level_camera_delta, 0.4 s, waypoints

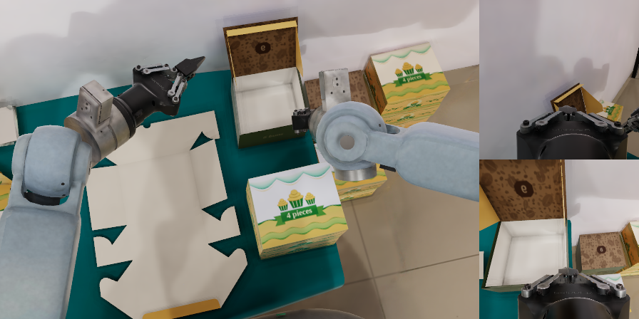R 124 987 428, -10 87 48, 99 3 15, 2. L -62 820 449, 63 34 70, 74 1 -67, 0. Camera 1401, 0 95 32, 100 0 0

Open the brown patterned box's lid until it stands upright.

R500500500500500500518 L502501498499500500500
